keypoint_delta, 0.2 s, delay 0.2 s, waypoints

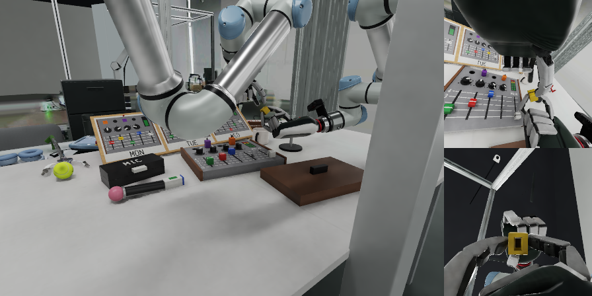R 176 155 971, -69 -62 37, -72 58 -38, 23, tips 25 109 203, 29 145 205, 11 102 144, -14 105 142, -31 108 141. L 156 120 969, 62 78 -1, -31 25 92, 46, tips -31 92 214, -33 151 214, -14 98 148, 10 103 143, 26 109 141. Camera 398, 0 31 95, 100 0 0

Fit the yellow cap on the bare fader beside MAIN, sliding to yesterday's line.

R501500500482513491515487508t501499501i500500500m500500500r500500500 L501513505503502498502496487t500500500i500498500
